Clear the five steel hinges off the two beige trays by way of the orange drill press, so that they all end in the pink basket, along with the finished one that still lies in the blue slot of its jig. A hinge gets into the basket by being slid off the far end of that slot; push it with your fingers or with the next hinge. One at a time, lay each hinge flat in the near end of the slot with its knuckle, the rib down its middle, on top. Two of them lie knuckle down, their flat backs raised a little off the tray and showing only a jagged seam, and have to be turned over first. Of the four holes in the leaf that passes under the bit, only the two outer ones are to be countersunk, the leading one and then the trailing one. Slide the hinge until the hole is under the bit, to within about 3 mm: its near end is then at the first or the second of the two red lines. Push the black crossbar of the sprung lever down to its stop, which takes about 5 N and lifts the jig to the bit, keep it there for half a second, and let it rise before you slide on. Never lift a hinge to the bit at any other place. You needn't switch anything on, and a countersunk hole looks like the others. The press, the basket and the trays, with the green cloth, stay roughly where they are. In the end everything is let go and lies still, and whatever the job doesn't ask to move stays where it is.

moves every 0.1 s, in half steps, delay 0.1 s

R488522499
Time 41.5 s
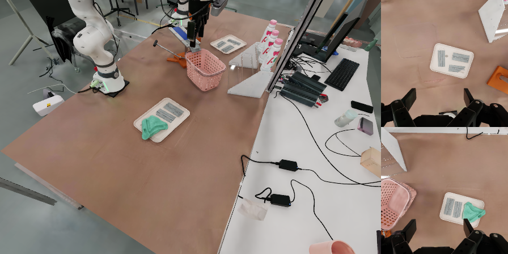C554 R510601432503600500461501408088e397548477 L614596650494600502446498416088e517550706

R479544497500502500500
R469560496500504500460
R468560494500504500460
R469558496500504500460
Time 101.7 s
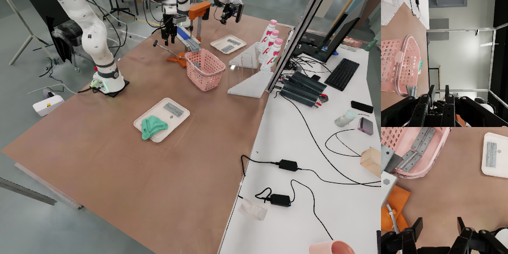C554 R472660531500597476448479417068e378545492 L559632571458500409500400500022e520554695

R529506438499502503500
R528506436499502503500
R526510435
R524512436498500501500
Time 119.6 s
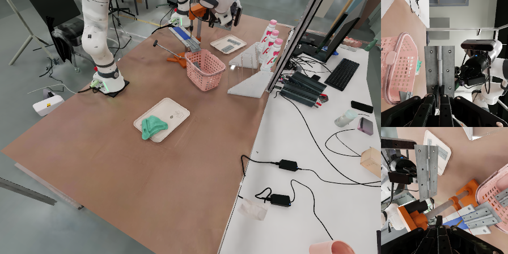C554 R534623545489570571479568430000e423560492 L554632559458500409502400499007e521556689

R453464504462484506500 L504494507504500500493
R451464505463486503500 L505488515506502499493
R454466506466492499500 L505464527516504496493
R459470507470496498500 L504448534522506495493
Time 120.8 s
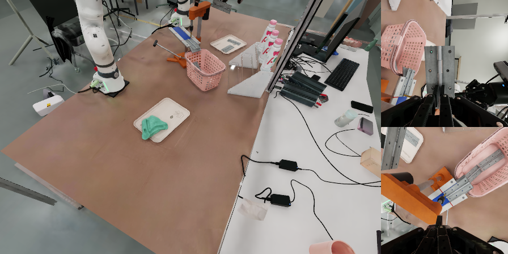C554 R511607553487597522489521403000e409552498 L548609571448531420492405469007e506547705

R471492513486504494500 L476458510513506495493
R473500505486510494500 L471478513513506495493
R466502508479514490500 L457482517518510495493
R460498518481508489500 L461470515515508495493
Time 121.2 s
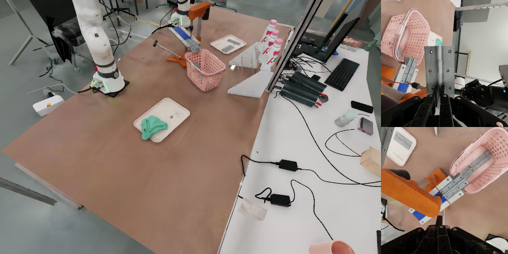C554 R504605556493599511484510402000e402550498 L541602574445542428487410458007e501545710

R455500518487506488500 L463472519512506494493
R458510510492506488500 L454490524514510493493
R442508523489506488500 L439484526518512491493
R439514531493500486500 L440480528517510489493
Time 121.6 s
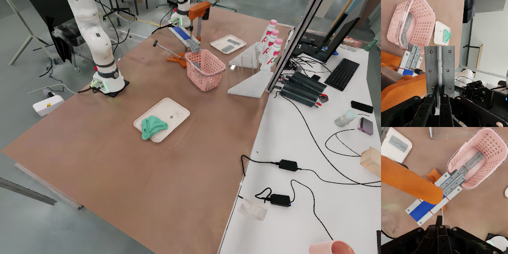C554 R494605562502600502481502402000e393547496 L530597579442552437479416450007e496544714

R451526527496496484500 L444492531515510490493
R456534524500496482500 L443498529515510490493
R455536530500494482500 L442502527514510488493
R460540532498494483500 L440504528513510486493
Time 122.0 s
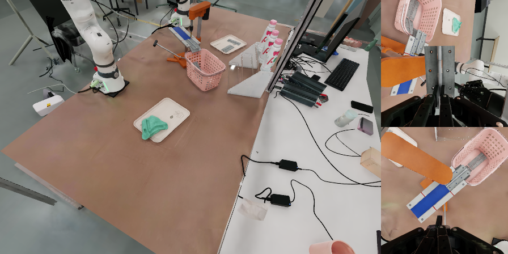C554 R482609570514599500485502401000e383545491 L518595585442563448468424443007e491544719

R465546529499496485500 L443508529513510486493
R469546532499494485500 L443514529513510486493
R468544530500494482500 L444516526513512486493
R466546531500496482500 L443522525511510486493
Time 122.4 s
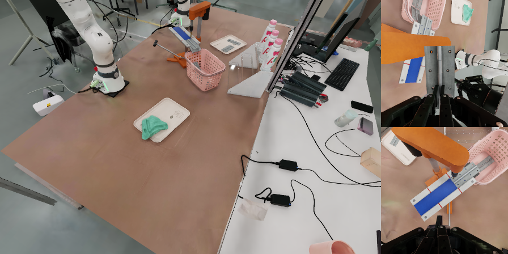C554 R474617578525597501491503400000e377545488 L505597592445573460456434440007e485544724

R466548531500494482500 L446528523512510483493
R468546530498494483500 L448534522511510481493
R471546531498496483500 L451538518512510483493
R470546533498496483500 L459546512509508482493
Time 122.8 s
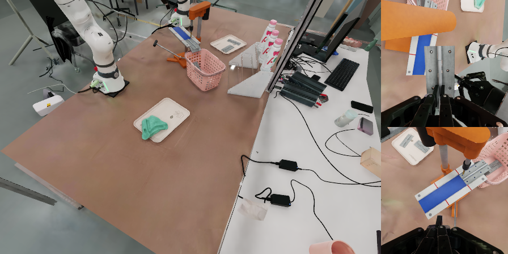C554 R466626586537593502497504400000e373545488 L493603598451582472443445439007e481545727

R472548532500494482500 L465552511508510480493
R472548532501494484500 L464554509508510480493
R472548532501494484500 L471558504510508479493
R472546534498494483500 L481564498509508478493
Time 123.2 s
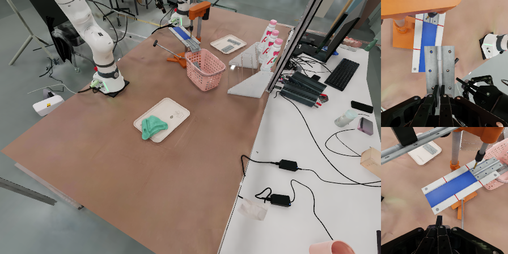C554 R459636594547588505502504400000e373545490 L485614601461590482431458441007e479545728

R475548535498496483500 L482566496507508478493
R475550535500496482500 L487566493507508478493
R475548535500494482500 L492566493506508477493
R474548533500494482500 L494566492509508478493
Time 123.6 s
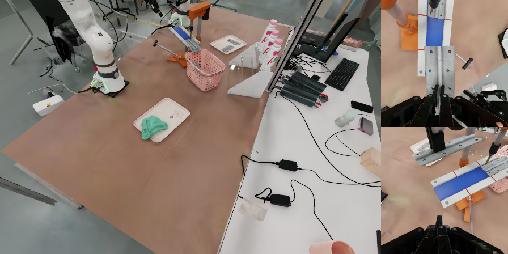C554 R452645602558581506508502400000e375545495 L481628602475596490422474444007e478545725

R474546533499494485500 L496568488507508478493
R479544533499496485500 L500564487507506478493
R488528520499498489500 L501538488504502487493
R494518514500500491500 L500532491504502489493
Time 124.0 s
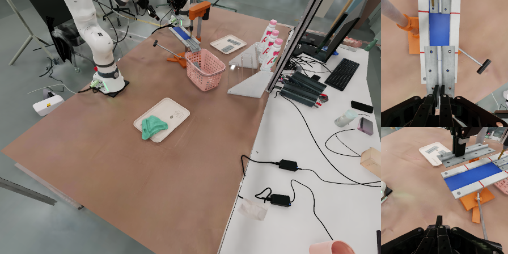C554 R445655609565575509513501401000e379546502 L480642601489599497416489447007e479545719

R495514512501498493500 L503530492503504487493
R489522514499498494500 L498538492503504487493
R496518509 L497524490501502493493
R501508506 L503516492
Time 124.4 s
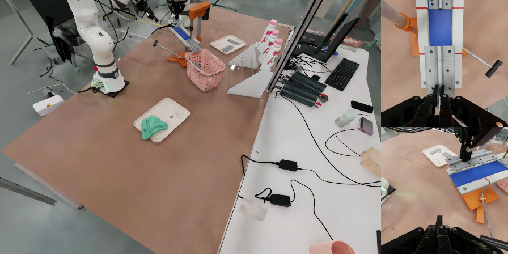C554 R443658612568572510515500401000e382547505 L480648601497600500414497449007e481545715

R498508505501500497500 L501516493499500498493
R497512504 L498520492501500497493
R499512503 L499516494
R503506501 L498508492
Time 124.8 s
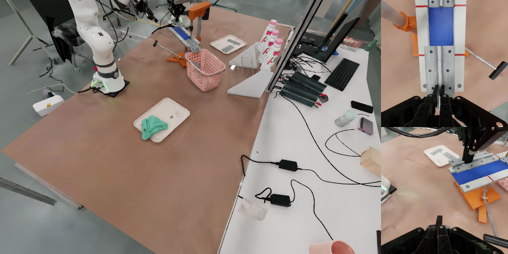C554 R441660613569571511515501401000e383548507 L481652601499600501414499449007e482545713

R501504502 L498508492497502499493
R501506502 L499512494
R503506501499502498500 L497514495
R504504500 L499508494
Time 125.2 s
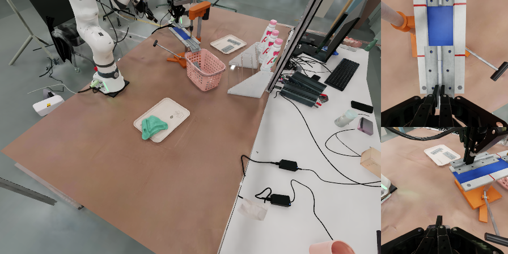C554 R441660614569571511515501401000e384548508 L481654600499600500414500449007e482545712

R504502498 L499502494
R504502498 L499500494
R505502497 L499500494
R504502498 L499500494
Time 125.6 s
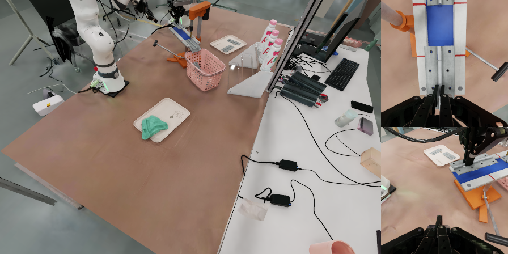C554 R441660614570571510514500401000e384548508 L481655600499600500414500450007e483545712

L499500494
L498500496
hold
hold
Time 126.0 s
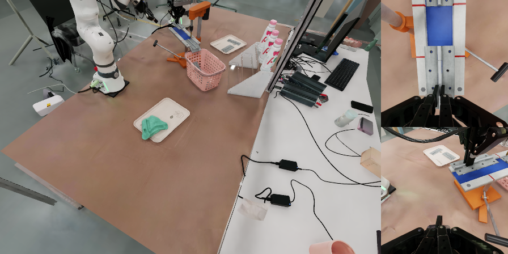C554 R441661614570571510514500401000e384548508 L481655600499600500414499450007e483545711

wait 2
L503518496
L507536492
L507544492
L506536495
L502522499
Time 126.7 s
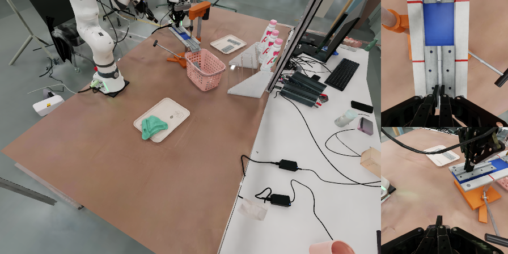C554 R441661614570571510514500401000e384548508 L482661598499600500414499450007e486545707

L499518503
L501512502
L501504502
L500500500501500497515
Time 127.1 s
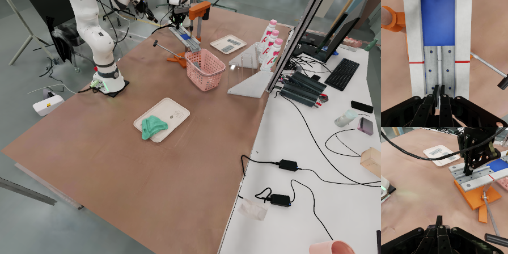C554 R441661614570571510514500401000e384548508 L482664598499600500414499450007e487545706

L500500500502500499515
R524502499500496500500 L501472506500496500515
R549504500500492500500 L503442514500494500506
R556506501500490500500 L511424526
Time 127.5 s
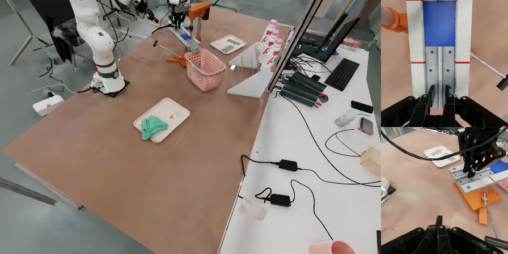C554 R444661614570571511516500401000e385549508 L482661598500600500415500448022e486545707

R545506500500492500500 L514428531502496499500
R534502501500492500500 L519440529501494502500
R523500502 L512462519
R538502503501496502500 L522468525501498502500
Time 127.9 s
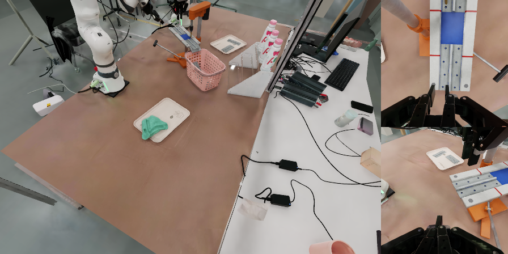C554 R454662613569571515521500402000e388549508 L486647603501600500417500445022e479545718

R549502509500494500500 L537472533501496502500
R542502508 L535474529
R542504512 L533480530500496500500
R546500519 L540490534
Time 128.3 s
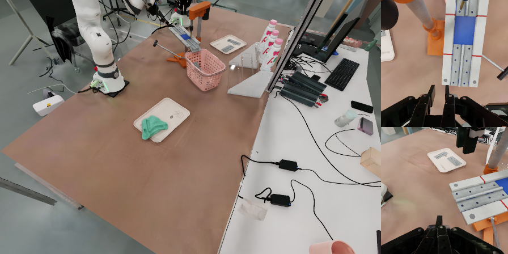C554 R463662614568571517524500403000e393550510 L492641608500600500418500443022e476545724

R559500519 L563490540500494500500
R558506513 L560492539
R534502492 L552500536500496500500
R520498474 L557504536500494500500
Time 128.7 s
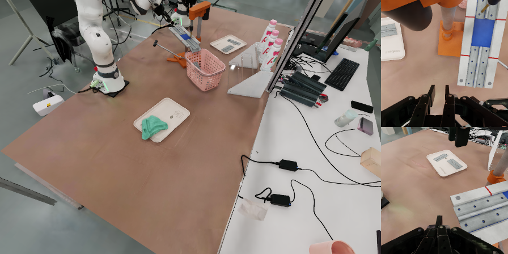C554 R474663617569571517524500403000e398552512 L504640615500600500420500440022e474546728

R515498459 L561504536
R518496460 L560506534500496500500
R521496458 L559508533500494500500
R524500454 L561512532
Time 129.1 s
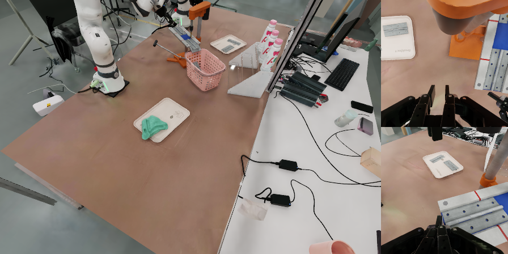C554 R478663609569571517524500403000e398551509 L517641622500600500423500436022e474546730

R527500451 L560512530500496500500
R525498452 L560514530500494500500
R523498452 L561516527
R523498452 L560520526500496500500
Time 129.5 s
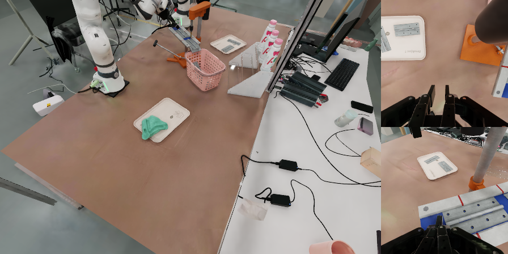C554 R484663599569571517524500403000e396550505 L530643628500600501425500433022e475546730

R520498461 L560524526500494500500
R518498469 L560524526
R512498476 L559524524499496498500
R510498479 L559526524
